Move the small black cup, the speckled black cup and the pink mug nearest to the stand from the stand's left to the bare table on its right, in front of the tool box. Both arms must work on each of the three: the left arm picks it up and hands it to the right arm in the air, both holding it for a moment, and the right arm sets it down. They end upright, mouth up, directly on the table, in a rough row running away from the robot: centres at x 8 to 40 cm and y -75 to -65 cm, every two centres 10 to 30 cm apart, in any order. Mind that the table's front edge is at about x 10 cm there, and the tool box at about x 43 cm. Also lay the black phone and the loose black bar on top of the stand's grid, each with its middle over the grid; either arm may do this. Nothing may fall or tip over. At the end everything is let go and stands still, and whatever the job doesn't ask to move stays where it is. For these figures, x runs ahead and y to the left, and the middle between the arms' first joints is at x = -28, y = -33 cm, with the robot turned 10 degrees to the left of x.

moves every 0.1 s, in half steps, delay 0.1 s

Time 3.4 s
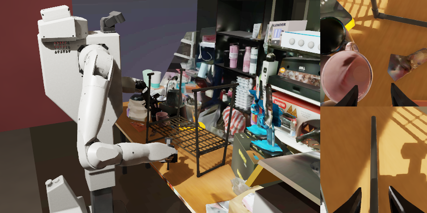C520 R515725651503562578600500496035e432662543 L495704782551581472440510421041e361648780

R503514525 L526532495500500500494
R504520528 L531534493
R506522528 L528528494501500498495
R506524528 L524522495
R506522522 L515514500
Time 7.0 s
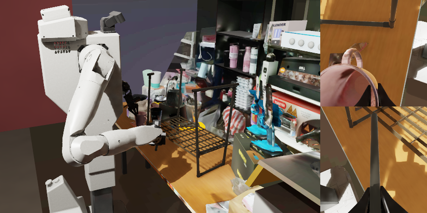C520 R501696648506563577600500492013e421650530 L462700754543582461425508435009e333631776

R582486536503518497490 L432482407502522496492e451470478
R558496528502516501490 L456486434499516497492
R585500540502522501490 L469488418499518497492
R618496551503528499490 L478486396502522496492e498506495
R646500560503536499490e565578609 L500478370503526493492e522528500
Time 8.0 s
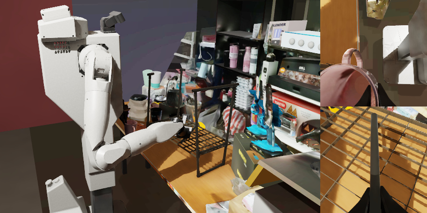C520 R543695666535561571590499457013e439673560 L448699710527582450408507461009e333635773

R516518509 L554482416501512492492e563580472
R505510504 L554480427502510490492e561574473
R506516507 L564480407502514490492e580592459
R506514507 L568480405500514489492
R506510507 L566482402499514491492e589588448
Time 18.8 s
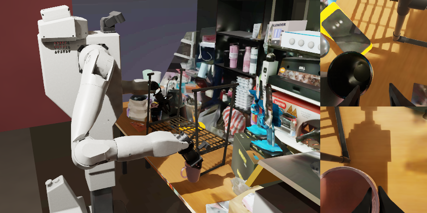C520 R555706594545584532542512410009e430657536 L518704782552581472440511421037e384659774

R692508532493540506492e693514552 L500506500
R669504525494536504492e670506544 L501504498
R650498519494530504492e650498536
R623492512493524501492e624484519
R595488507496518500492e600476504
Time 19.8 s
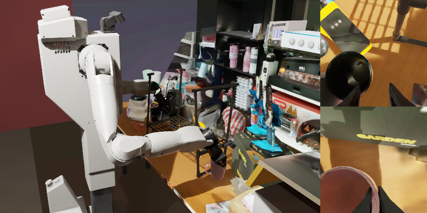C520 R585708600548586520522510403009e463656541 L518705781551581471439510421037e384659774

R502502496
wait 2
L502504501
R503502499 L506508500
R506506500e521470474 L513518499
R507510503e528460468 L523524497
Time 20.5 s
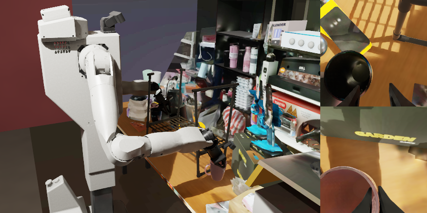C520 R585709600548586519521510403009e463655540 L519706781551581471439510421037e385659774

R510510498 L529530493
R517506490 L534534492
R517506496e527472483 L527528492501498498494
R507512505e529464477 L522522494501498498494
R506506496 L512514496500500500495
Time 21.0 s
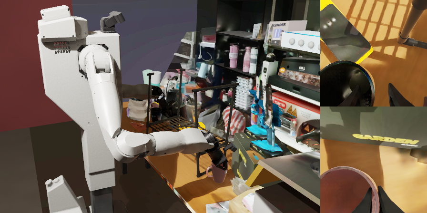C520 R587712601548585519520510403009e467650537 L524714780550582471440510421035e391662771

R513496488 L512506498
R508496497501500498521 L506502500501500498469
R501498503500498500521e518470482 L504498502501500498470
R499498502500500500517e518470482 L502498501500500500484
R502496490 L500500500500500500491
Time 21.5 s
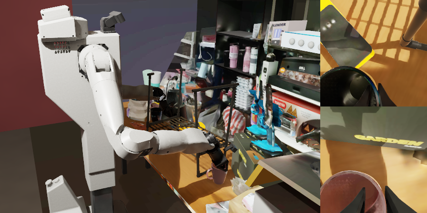C520 R587713602548585520522511403027e471646534 L526716779551581472440510421010e393663770

R505498489 L502498501500500500491
R491514501 L500498500500500500491
R485516505 L500500500
R493506501
hold
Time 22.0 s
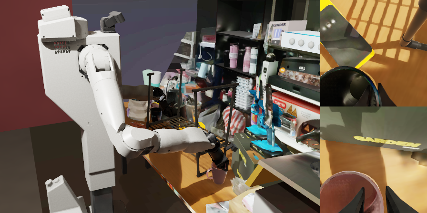C520 R587712601548585520522510403028e472643533 L526716779551581472440510421010e393663770

R503498497
R503498499
R495486496 L496486500
R490474494 L487474501
R465446486501494498506 L463448496
R444430479499488497506e489402422 L446422495501502498491
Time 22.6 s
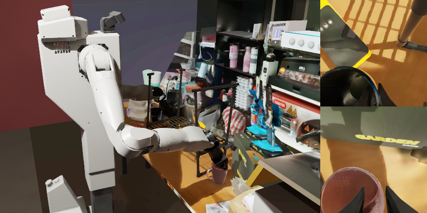C520 R586709601548585520522511403029e471640530 L524714777550582471439509421010e391662770

R399438471499470497505e485338390 L421438487502508496491
R420460474498474499500e493366417 L431472484503508499491
R383466473498460499500e500308407 L422490468500510500491
R406478481497468501500e504346432 L433498468499508502491
R421484481497474501500e506368448 L425494461500510500491
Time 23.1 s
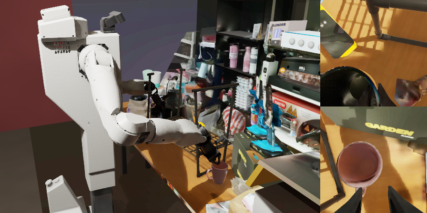C520 R574699597547584527533511406034e469621516 L509704773549581469436510424010e376658774

R431490483497478501500e505386461 L436494471502508501491
R441492486497480501500e504406469 L466488488
R421492498500470500500e493408469 L489494500
R376482492502454501500e414458462 L470488488502504496491
R386486494502458501500e405486467 L453486478502508496491
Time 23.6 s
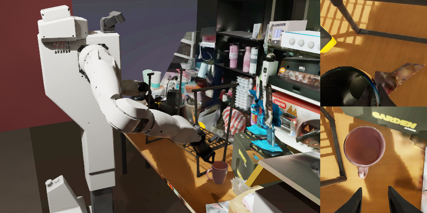C520 R566696594545584531543510410034e468607510 L499703768547582467432509427010e364655774

R341478486503440499500e342508463 L428488464501512498491
R351482484502448501500e344522470 L430498465499510502491
R309476471502434501500e279550476 L427496461497510501491
R329478464499442502500e290556485 L435494469500508500491
R297472468498432499500e261566497 L435488469501508498491
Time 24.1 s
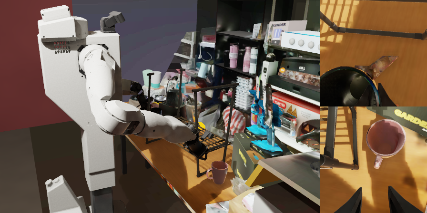C520 R558694597541582540557511419034e460608508 L485702761544582463428508431010e352650774

R325480462495446502500e288564505 L436490465501510498491
R305478474493440501500e277568521 L432492461500510500491
R344482475493454501500e314564527 L432496461499510502491
R339480513496446500500e351546525 L429494451500512500491
R375486515496460500500e385544528 L440492451498512499491
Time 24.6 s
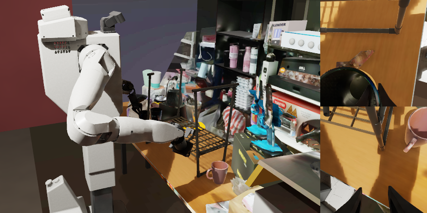C520 R533689598527580553581510443034e434618508 L468700753542582461423510437010e338641772

R374486550497458501500e425524519 L421488430498516499491
R402492590500460500500 L417488403500522500491
R424492622502460501500 L414486374501526498491e445454486
R442492634500462500500e579536513 L435488343497530501491
R460486633500466496500e592550523 L465490338496528500491
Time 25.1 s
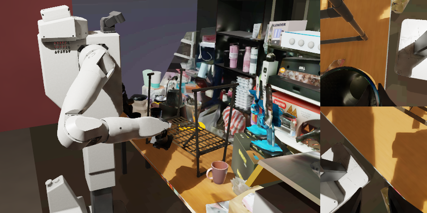C520 R506689616506581558596512474034e426623511 L452698733536582456415511449010e328634770

R460488644500464496500e609560534 L518486362500524496491
R439494668501458498500e636566548 L552478407504516491491
R457490636500464496500e621548537 L554484423503514493491e566572493
R450488659498458495500e640568560 L549486412500514496491e568576483
R459490630498466495500e621554552 L544484410498514495491e566574477
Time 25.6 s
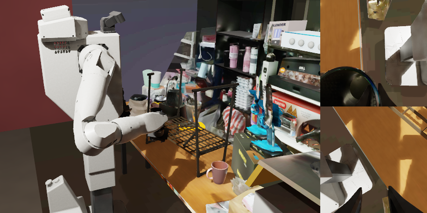C520 R500688635497581559599512489034e439631515 L451699706527583450407508463009e335641769

R445490659498458495500e636580580 L550484410500514494491e571578471
R452492636498464495500e621566569 L549484423500512494491e566568471
R443490665498456495500e636590601 L552484420499512493491e573570465
R428490695498448495500e651612638 L552488416498512495491
R422490710498444495500e657620660 L544488436500508496491
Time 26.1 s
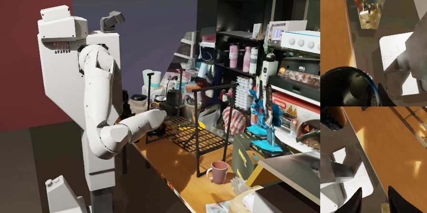C520 R496689647491581558599512499034e449637520 L457698688521582447404508474009e347655763

R415490727500442496500e663628682 L535486456500504496491
R422488716500444496500e656616679 L521488481
R427488703498446495500e651606675 L513494490
R433486682499452493500e640590659 L506496496
R443486660499456493500e627574643 L505496498
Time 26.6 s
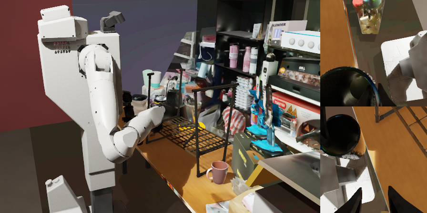C520 R489689663482580557598512513034e459648531 L463697678520582447403509478009e356663758

R453486634499464493500e609558623 L503494497
R464486608499470493500e592544601 L503494499e495504491
R474486584499476493500e573532580 L503494499e495504491
R486488559498484495500e554520559 L502494496
R496490535500492496500e533512535 L500496496
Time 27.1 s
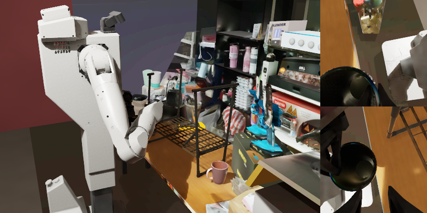C520 R483688677476581554596511526034e470655543 L464697678520582447403510478009e357664757

R507492514 L499498497
R504498502
hold
hold
hold
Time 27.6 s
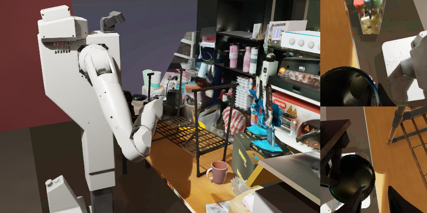C520 R482687682475581553595510530034e474656548 L464697677521582446403510478009e357664757

hold
hold
hold
hold
hold
R497504501
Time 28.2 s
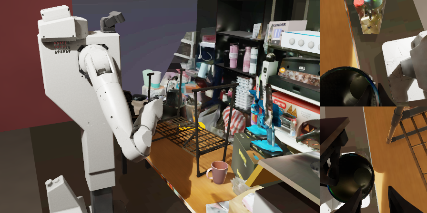C520 R482687682476581553595509530034e474656548 L464697677521582446403510478009e357664757

R497508503
R492518510
R489526517
R484532524
R483534530
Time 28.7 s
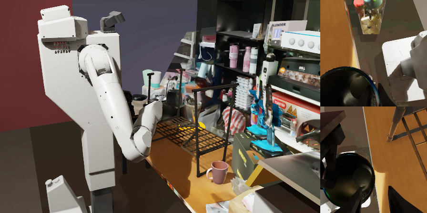C520 R481691683476582552595510529034e474657549 L464697677521582446403510478009e357664757

R485530526502498501495
R489524521502500501495
R494512515502500501495
R495508511
R497504507503498499471
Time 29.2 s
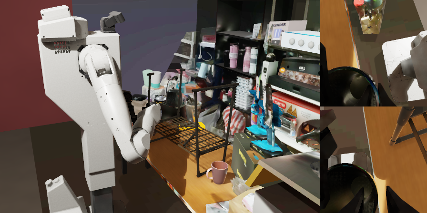C520 R479697687475582552595510529028e472661553 L464697677521582447403510478009e357664757

R498504506501500498472
R505504504501502498485 L497498497
R504502502500500500486 L495498496
R502502501500498500486 L495498496
L497498497
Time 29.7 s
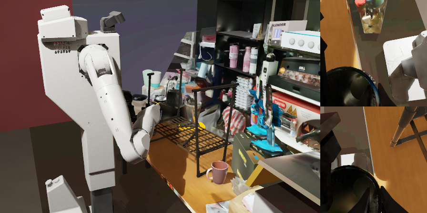C520 R478697688475582552595510529014e472661553 L464697678522582447403511477009e357664756

hold
hold
hold
hold
L498498499498502499514
L498498499498502499507
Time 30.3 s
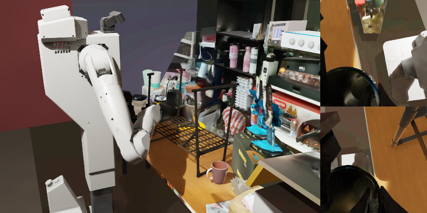C520 R478697688475582552595510530012e472661553 L464697678522582447403511477010e357664756

R497500501500500500490 L499500502500500500518
R495492502502500501492 L505514513506494502511
R490488502503500503492 L500502515504496502509
R496494500501500503492 L498484516
R505498487500504500492 L490458535502496501505
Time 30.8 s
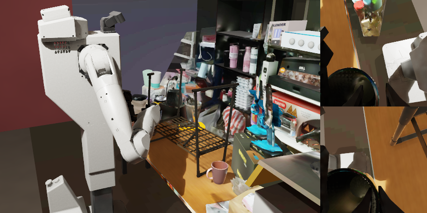C520 R479698688475582552595510530008e471661553 L464694677522581445403511479029e356663757

R509500473 L480440553502494501505e470470525
R520502437500510500492 L466460588502478501500e416444520
R528506406500516500492 L450490605499462502500
R537510373497522501492 L430512627498450506500e337398491
R534514354497522503492e453398372 L422514658500440504500e314378469
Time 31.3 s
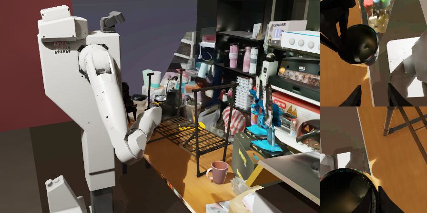C520 R485697677481581555597508522008e467655543 L461685690528580448406512468033e346657760

R536512340497524503492e455374367 L428512691501428503500e306376441
R544512326497526501492e460346362 L423514719501416503500e300378409
R551512309497530501492e468314361 L435520752501402503500e316402379
R558508292497532501492e484278361 L447524781503390503500e338430353
R552506307497530501492e496282379 L469530801503380503505e379472342
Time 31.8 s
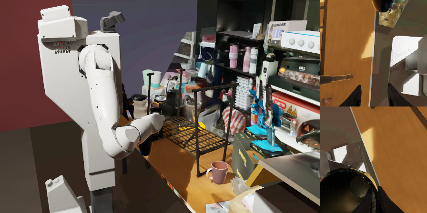C520 R491699654487581557599510508008e460638524 L457686707539580455416511447033e330649755

R556504302497532501492e516258388 L466530761502396505505e404484354
R566502278498536499492e516232394 L480538753501398507500e452520364
R579504251498540499492e374342407 L506540717499406508500e510558387
R598500220498548499492e279420437 L542538686497414503500e566592415
R633502198499558497492e235478466 L577526666499424497500e608608438
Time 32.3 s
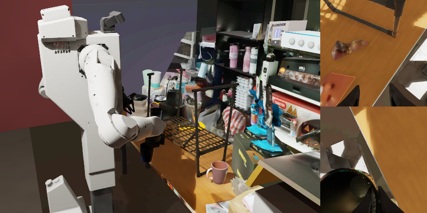C520 R494701639490582557599511502008e459622513 L456691745554582482455511412038e320649736

R642510167497564501492e225500480 L592518648500432496500e634610454
R674522148495572502492e251520495 L596516646499434497500e711646371
R707530129490578502492e290534506 L601518650501430498500e777650327
R743540142488582504492e352550519 L612526659497426497500e825638320
R763550167484584507492e422562531 L631536671494420498500e870618332
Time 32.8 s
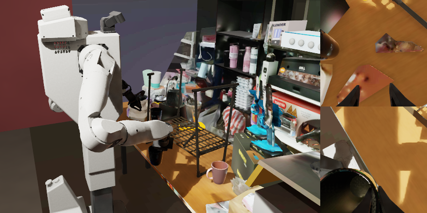C520 R510699624499580560599510488008e443627513 L469695774557581509496514401038e343670722

R769556226482578506492e503566540 L639544666493428497500e864594369
R749550317487564505492e574566546 L650550655490438498500e854570404
R704530413494544504492e608556547 L640548627488450497500e818548426
R687516460498534504492e619552551 L631546602488462497500e782530441
R669514464496530500492e609542545 L614538575488472497500e739516451
